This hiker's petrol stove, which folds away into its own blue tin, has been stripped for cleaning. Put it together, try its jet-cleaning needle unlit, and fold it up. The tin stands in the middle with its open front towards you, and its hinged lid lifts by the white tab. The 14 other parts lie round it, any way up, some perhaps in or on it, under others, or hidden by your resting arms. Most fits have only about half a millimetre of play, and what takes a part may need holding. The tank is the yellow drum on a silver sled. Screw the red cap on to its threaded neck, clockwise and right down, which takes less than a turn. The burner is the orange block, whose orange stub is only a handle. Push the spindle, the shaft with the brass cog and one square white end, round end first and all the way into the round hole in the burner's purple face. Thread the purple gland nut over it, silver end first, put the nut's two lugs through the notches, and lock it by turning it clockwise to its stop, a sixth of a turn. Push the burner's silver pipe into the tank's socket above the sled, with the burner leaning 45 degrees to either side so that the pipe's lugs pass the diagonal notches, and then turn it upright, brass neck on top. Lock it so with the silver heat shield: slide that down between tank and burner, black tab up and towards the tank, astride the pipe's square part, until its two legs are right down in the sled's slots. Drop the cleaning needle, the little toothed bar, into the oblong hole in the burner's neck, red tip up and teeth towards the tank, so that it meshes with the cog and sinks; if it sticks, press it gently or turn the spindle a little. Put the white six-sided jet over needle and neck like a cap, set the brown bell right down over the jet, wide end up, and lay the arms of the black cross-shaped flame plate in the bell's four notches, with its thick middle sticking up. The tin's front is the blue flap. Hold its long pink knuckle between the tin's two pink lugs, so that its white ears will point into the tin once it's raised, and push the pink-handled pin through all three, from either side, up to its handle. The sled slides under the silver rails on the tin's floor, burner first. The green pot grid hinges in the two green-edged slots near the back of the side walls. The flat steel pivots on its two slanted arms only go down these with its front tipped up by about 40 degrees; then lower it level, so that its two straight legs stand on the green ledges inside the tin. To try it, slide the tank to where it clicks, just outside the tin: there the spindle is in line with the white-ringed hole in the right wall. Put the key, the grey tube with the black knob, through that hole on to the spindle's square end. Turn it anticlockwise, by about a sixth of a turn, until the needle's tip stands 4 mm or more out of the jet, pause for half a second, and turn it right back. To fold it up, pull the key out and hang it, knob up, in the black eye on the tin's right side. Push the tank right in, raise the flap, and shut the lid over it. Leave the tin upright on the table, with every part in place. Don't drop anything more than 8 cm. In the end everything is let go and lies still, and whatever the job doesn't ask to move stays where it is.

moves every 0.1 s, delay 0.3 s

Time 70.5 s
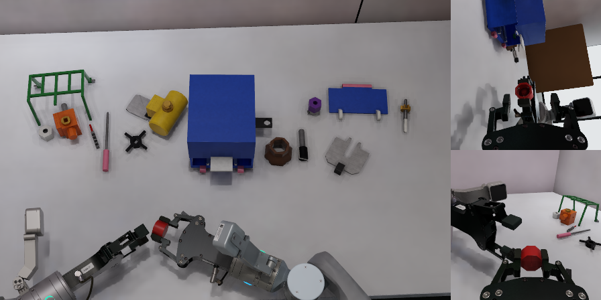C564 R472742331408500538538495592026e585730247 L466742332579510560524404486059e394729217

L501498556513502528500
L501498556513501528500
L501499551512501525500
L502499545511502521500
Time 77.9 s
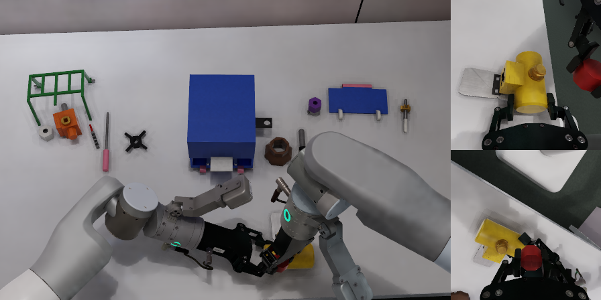C564 R524736313487598486420481443026e598668282 L521754322588546486506462408044e414712269

hold
hold
hold
hold
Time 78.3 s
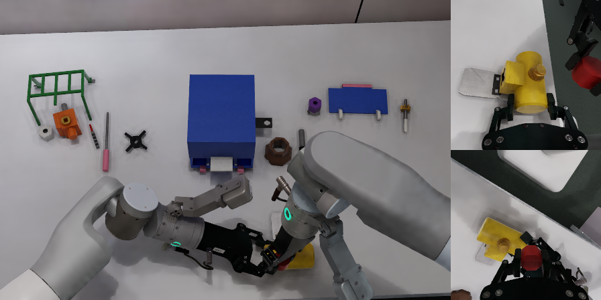C564 R524736313487598486420482443026e598667282 L521754322588546486506462408044e414712269

hold
hold
Re498484501
Re496470500
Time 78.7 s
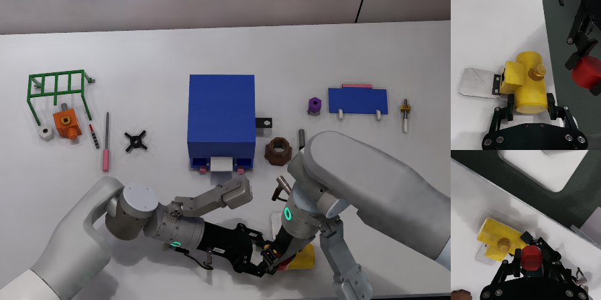C564 R524736313487598486420482443026e598665282 L522754322588546486506462408044e414712269

R502498502e493462500
R502498503e490461499
R505499504502500498490e487458498
R508500506503500497490e485456497
R509500506502500497490e482455495
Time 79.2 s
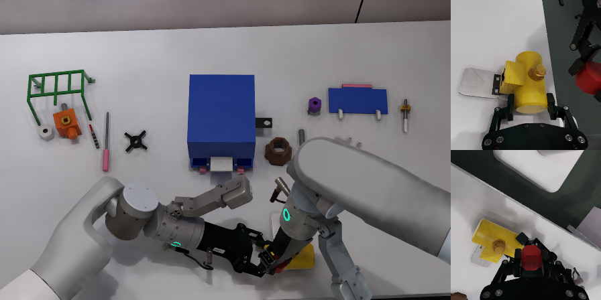C564 R522736312485598484420478444026e596656282 L522754322588546486506461408044e414712269

R507500505e478454494
R506500504e473451493
R506499504e468448491
R506498504e470454491
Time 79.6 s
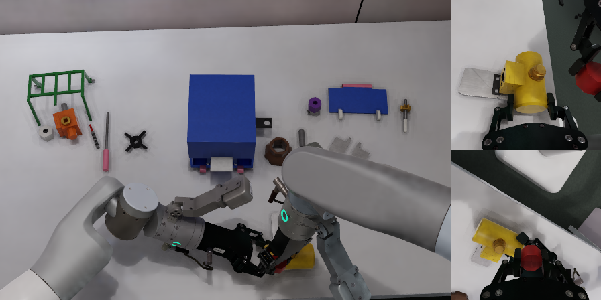C564 R523736312487598485420481443026e591645282 L522754322588546486506461408044e414712269

R506498503
R505498503
hold
hold
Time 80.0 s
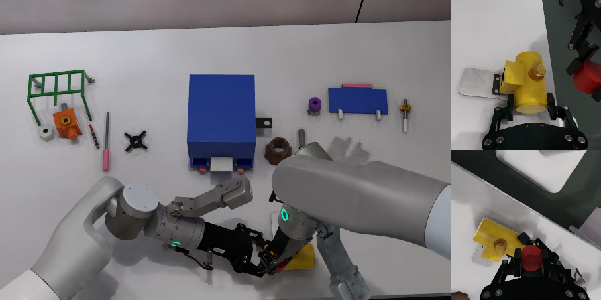C564 R524736313488598486420482443026e586635280 L522754322588546486506461408044e414712269

hold
R506505506503495498490
R507509509506491497490
R504510506505491498490
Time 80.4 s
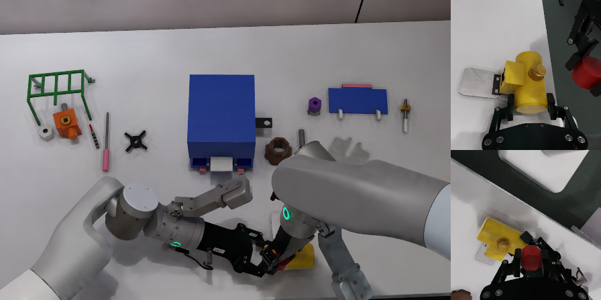C564 R524736314489598487420483443026e585634280 L522754322588546486506461408044e414712269

R500507499500495500490
R500506498500497500490
R502505500501496499490
R501506500501495499490e502505502
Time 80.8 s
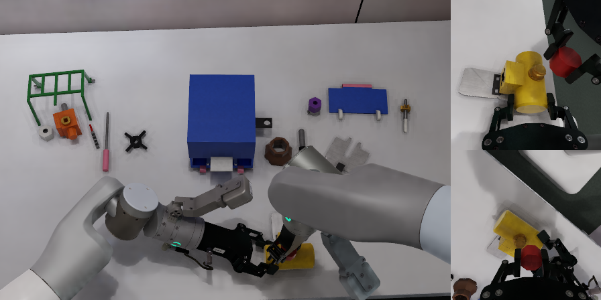C564 R527739318495600495426493434026e584635281 L522754322588546486506461408044e414712269

R501506499500495500490e502505502
R501507498500496500490
R501506497500496500490
R501506497500496500490
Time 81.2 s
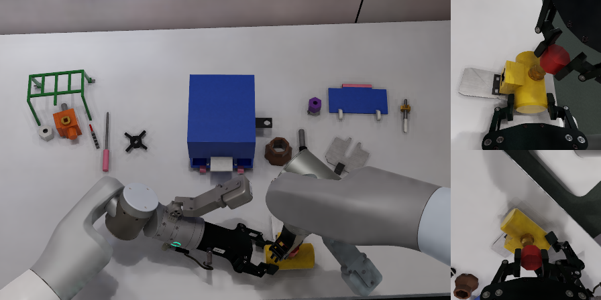C564 R529741321498600500430499429026e585636281 L522754322588546486506461408044e414712269

R499504495498498501490
R498502494497499501490
R498501494497500501490
R498502494
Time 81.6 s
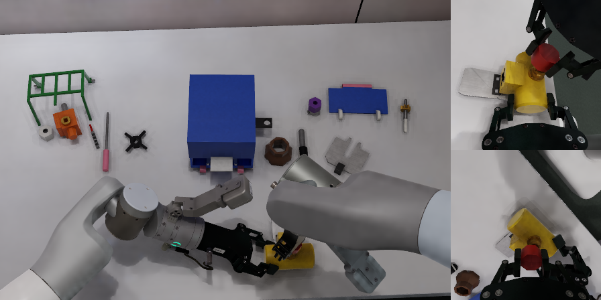C564 R530742322500600503432502426026e585638282 L522754322588546486505461408044e414712269

R498502494
R498502495
R499500497
hold
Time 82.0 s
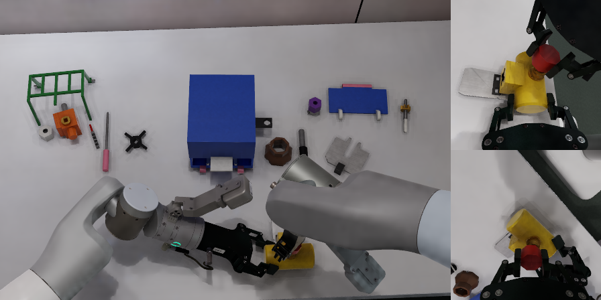C564 R530742321500600501432501426026e585637282 L522754322588546486505461408044e414712269

hold
hold
hold
hold
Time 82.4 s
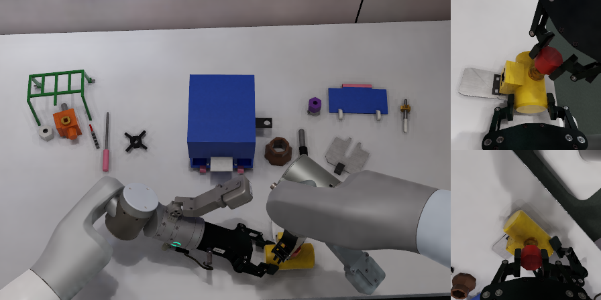C564 R530742321499600500432500426026e585637282 L522754322588546486505461408044e414712269

hold
R500504500
R500506500500499501490
R501507499
R500507499
R499508499
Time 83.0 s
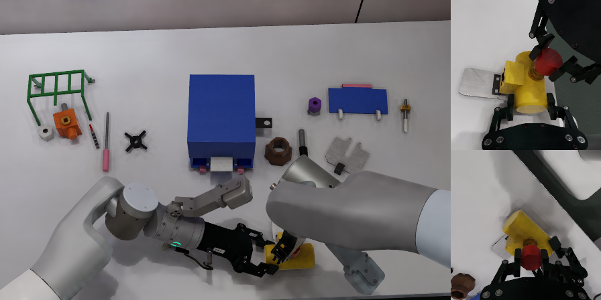C564 R529743321499600500433500426026e585637282 L522754322588546486505461408044e414712269

R500507500
R500505499
R500500500
hold
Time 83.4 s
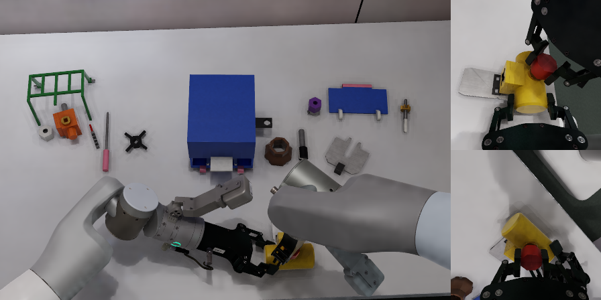C564 R529745321498600500433499426026e585639283 L522754322588546486505461408044e414712269

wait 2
R500502500
R500504500
R500504500
R500500500
hold
R500499500
hold
R500500500500508500490
R500501500500516499490
R501501500500518499490
R501501500500518499490e499499500
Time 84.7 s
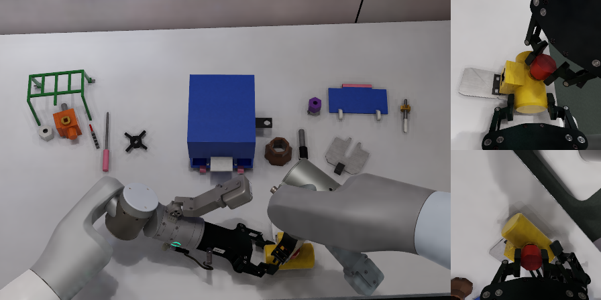C564 R529745321498600500430499429026e584638283 L521754322588546486506461408044e414712269

R501501500500518500490e504504500
R500501500500519501490
R500501500500519500490
R500501499500518499490e506506501
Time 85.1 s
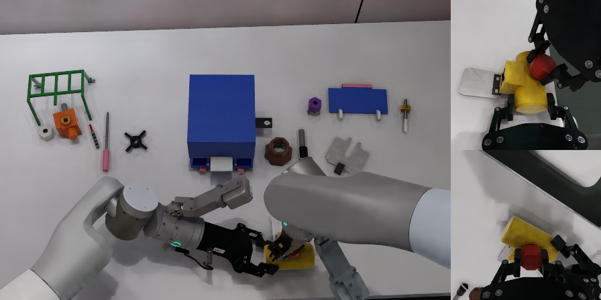C564 R529746321499600500414499450026e582636283 L522754322588546486506461408044e414712269

R500501499500518500490e511512501
R500502499500519501490
R500501499500519501490
R500501499500519500490e509510501
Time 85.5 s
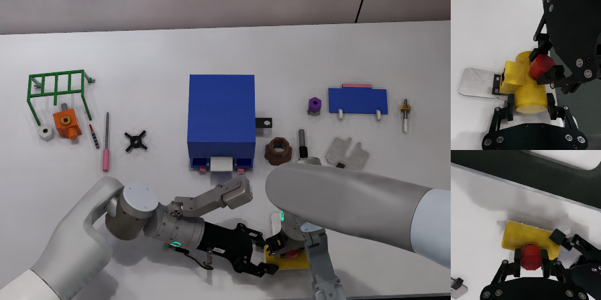C564 R529746321499600501403500475026e583637283 L522754322588546486506462408044e414712269

R501501499500519500490e511514501
R500502499499519501490
R500502499499519501490
R500501499499519500490
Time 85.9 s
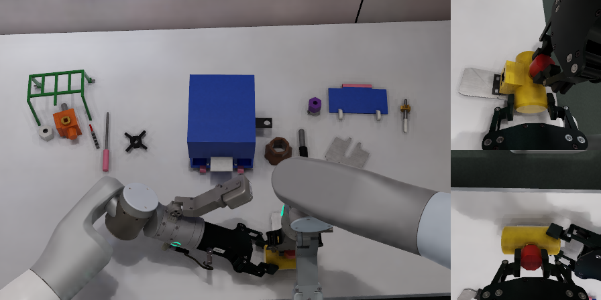C564 R529746321500600502400500502026e586640283 L522754322588546486506462408044e414712269

R500501499500518500490
R500501499500518500490e505507500
R500501499500518500490e506508500
R500501499499519501490
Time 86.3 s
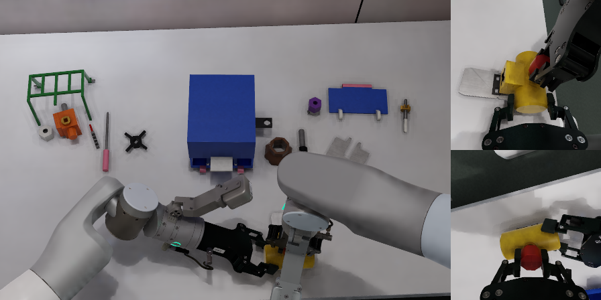C564 R529746321499600501404499529026e588642283 L521754322588546486506462408044e414712269

R500501500499519501490
R500501500500519501490
R500501500500519500490
R500501499500519500490
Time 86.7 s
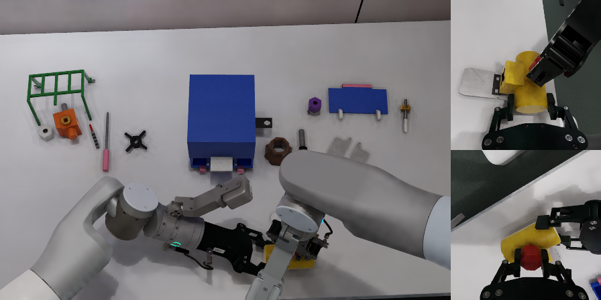C564 R529746321499600501416499553026e589644283 L521754322588546486506462408044e414712269

R500501499500518500490
R500501500500518501490
R500501500499519501490
R500501500499519500490
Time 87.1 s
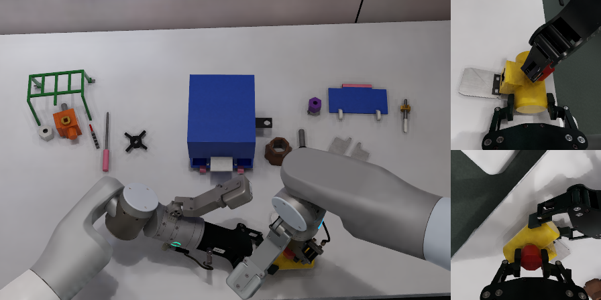C564 R529746321500600502433499574026e589645283 L521754322588546486506461408044e414712269

R500501500500519500490
R500501500500519500490
R500501500500518501490
R500501500500518501490
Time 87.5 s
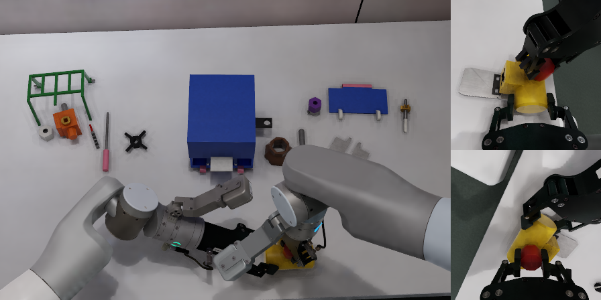C564 R529746321500600501456499590026e590646283 L521754322588546486506461408044e414712269

R500501500500519500490
R500500500500519500490
R500500500500511501490
R500500500500503501490
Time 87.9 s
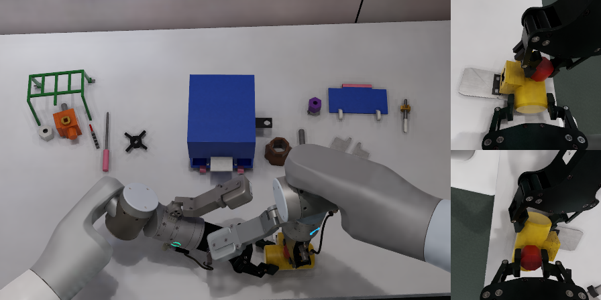C564 R529747321500600501481499598026e591648283 L522754322588546486505461408044e414712269

Re499497500
hold
hold
hold
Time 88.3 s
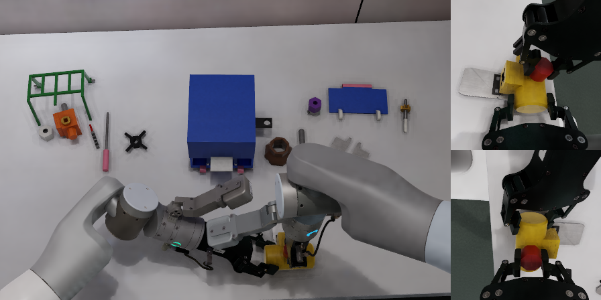C564 R529747321499600501491499600026e591650284 L522754322588546486505461408044e414712269

hold
R500500500500500500524
R500500500500500500524
R500500500500500500521
R500500500500500500505
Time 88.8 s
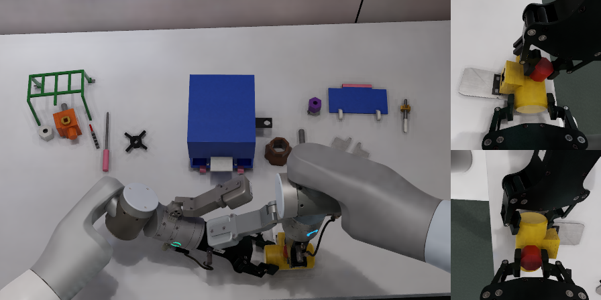C564 R529747321499600501490499600027e591649283 L522754322588546486505461408044e414712269

hold
hold
hold
R500500500499500504500
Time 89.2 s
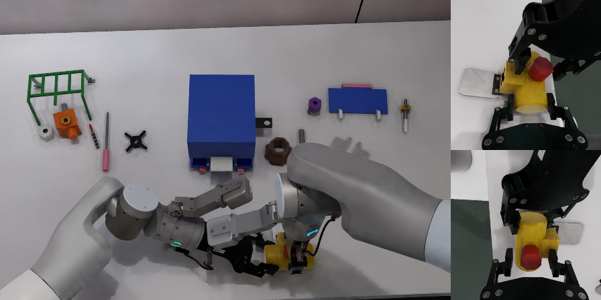C564 R529747322499600501491499600048e592649283 L522754322588546486505461408044e414712269

R499500500499500508500
R500500500499500512500
R499500499498500514500
R501499499498501515500
R501499499498501515500
R501500499498500514500
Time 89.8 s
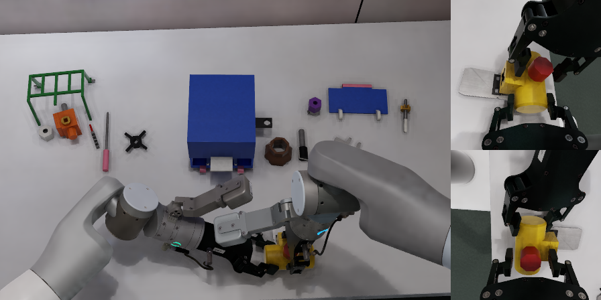C564 R528746321484599499489499599048e598652280 L522754322588546486505461408044e414712269

R501500500499500514500
R502500501499501511500
R502500501499501508500
R501500500499500504500
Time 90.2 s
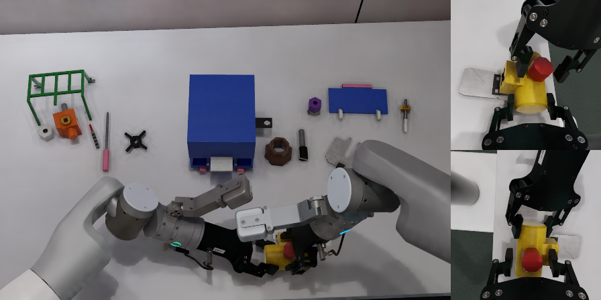C564 R527746321464593497488498599048e606656274 L522754322588546486505461408044e414712269

hold
R501500501500501500460
R500500501500501500460
R500500500500500500464
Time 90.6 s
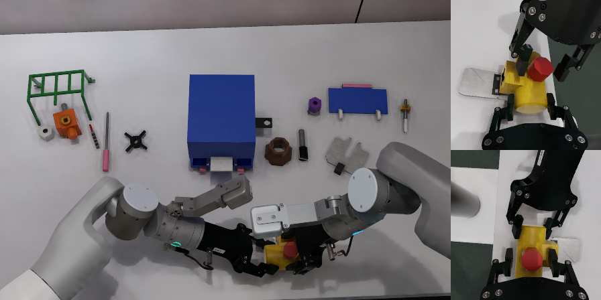C564 R527746321458591496488499599048e609658272 L522754322588546486505461408044e414712269

R500500500500500500476
R500500500500500500476
R500500500500500500476
hold
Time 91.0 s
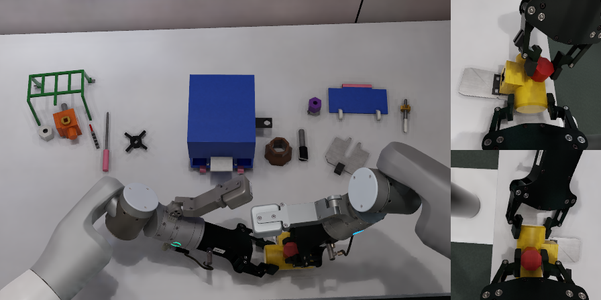C564 R527746321458591497489499599026e609659271 L522754322588546486505461408044e414712269

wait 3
R500501500500508500490
R500502500500515500490
R500501499500517500490
R500501499500518500490
R500501499500518501490
R500501499500518501490
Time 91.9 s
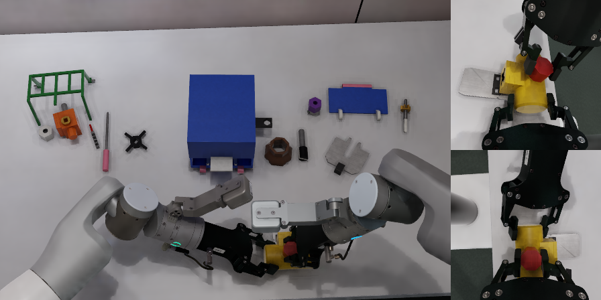C564 R527746322458591504506499600026e611660269 L522754322588546486506462408044e414712269

R500501499500518500490
R500501499500517500490
R500501499500517500490
R500501499499518500490
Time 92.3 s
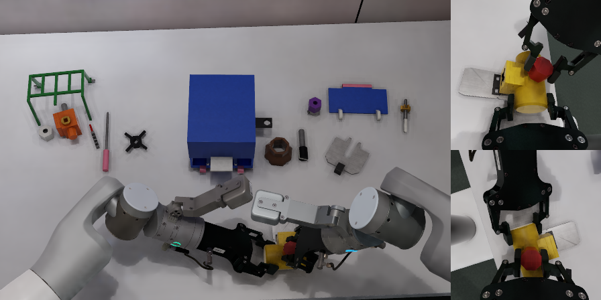C564 R528746322460590515533498594026e614663266 L522754322588546486506462408044e414712269

R500501499500517500490
R500501499500517500490
R500501499500518500490e499498502
R500501499500518500490e497496504
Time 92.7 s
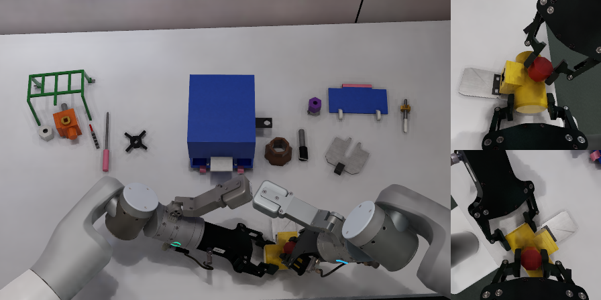C564 R528746323465591525556499583026e615666265 L522754322588546486506462408044e414712269

R500501499500509500490
hold
hold
hold
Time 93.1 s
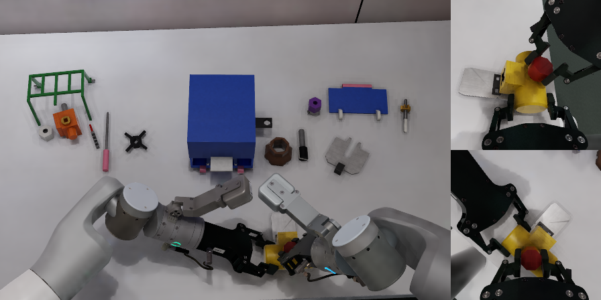C564 R528746323471590532573499569026e615666266 L521754322588546486506461408044e414712269

hold
R500501499500500500516 L500500500500501500514
R500501499500500500516 L500500500500501500512
R500501499500500500514 L500500500500500500511
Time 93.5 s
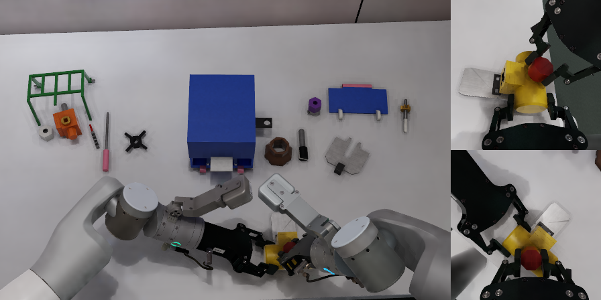C564 R528746323471590532573499569026e615666266 L521754322588546486506461408044e414712269

L499503501
L498503500
L499502500
L499502500
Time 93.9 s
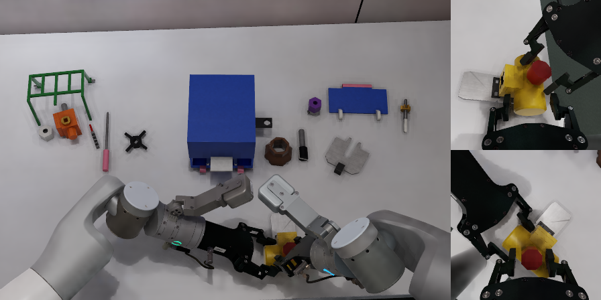C564 R528746322471590532573499569040e615666265 L522754322588545486505462408055e414712270

R503493499 L494497501
R505486498 L488492503
R509478502502502500500 L481486506501497501500
R512474505503503501500 L477483508502495501500
R525480523509508502500 L470488515504489501500
R537488539514514503500 L466494521506483501500
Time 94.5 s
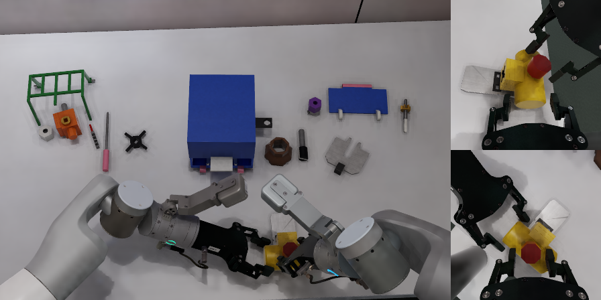C564 R530742322472590532573499568040e617666262 L518752322588546487507461408055e410712268

R547499548515518503481 L462500522506478502500
R551506550516519503481 L462501521506477502500
R553512551516519503487 L461501521506477502500
R552517550515519504500 L461501522506476502500
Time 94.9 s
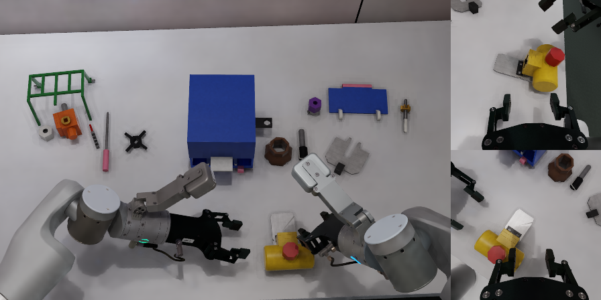C564 R545736339476580556585490551030e621666255 L502749332586549515533470410055e399712259

R552520550515519503500 L462501521506476502477
R551522549515518503500 L463501520506477502477
R548526547515517503500 L464501521506478502484
R548529547515517502500e483515528 L464501521506478501500
